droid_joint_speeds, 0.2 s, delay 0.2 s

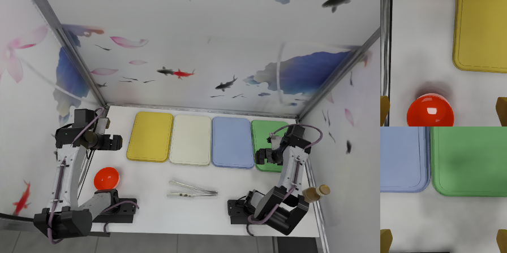R joints -29 68 55 -70 -4 -26, 186 -397 137, 16 0 -99, -3 -100 -1, 93. L joints 6 63 68 -74 3 5, 224 326 216, 36 0 -93, 0 -100 0, 93. Camera -136 -27 979, 51 0 -86, 1 -100 1

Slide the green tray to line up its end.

[0.57, 0.02, 0.34, -0.10, 0.06, 0.24, 0.00, 0.00, 0.00, 0.00, 0.00, 0.00, 0.00, 0.00]
